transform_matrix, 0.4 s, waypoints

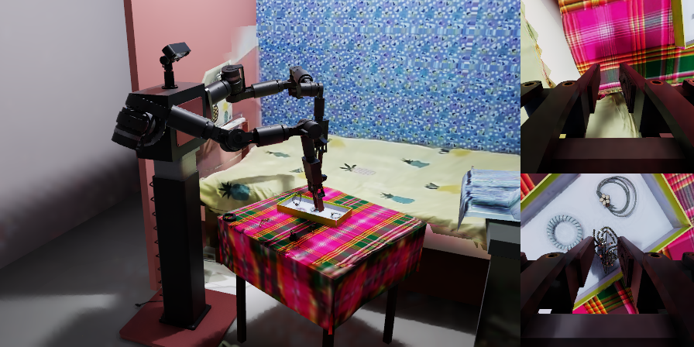R 561 71 54, 17 14 -98, 61 -79 0, 28. L 482 358 132, 1 0 -100, -57 -82 0, 24. Camera 930 -1681 847, -32 88 -34, 94 34 0
right matrix: 0.770 0.615 0.169 0.561 0.600 -0.789 0.136 0.071 0.217 -0.004 -0.976 0.054; gripper: 0.028
left matrix: 0.819 -0.574 0.009 0.482 -0.574 -0.819 -0.003 0.358 0.009 -0.002 -1.000 0.132; gripper: 0.024

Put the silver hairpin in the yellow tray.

right matrix: 0.773 0.612 0.167 0.562 0.597 -0.791 0.134 0.071 0.214 -0.003 -0.977 0.044; gripper: 0.023
left matrix: 0.818 -0.575 0.008 0.482 -0.575 -0.818 -0.003 0.359 0.008 -0.003 -1.000 0.132; gripper: 0.025
